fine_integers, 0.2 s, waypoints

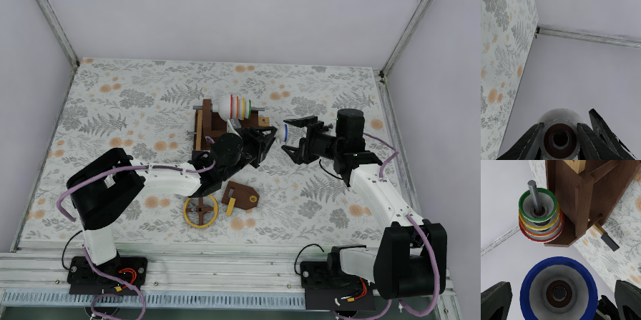R 327 -159 195, 54 73 -42, -61 -1 -79, 70. L 329 -119 196, 69 -71 -14, 19 -2 98, 23. Camera -188 -18 956, 49 -2 -87, 1 -100 3
32663,-15899,19521,-16862,10892,-874,7028,32871,-11876,19593,15665,7555,4855,2335

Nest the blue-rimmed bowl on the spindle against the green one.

33123,-15985,19792,-16777,10827,-1086,7056,32871,-11876,19594,15652,7575,4835,1048
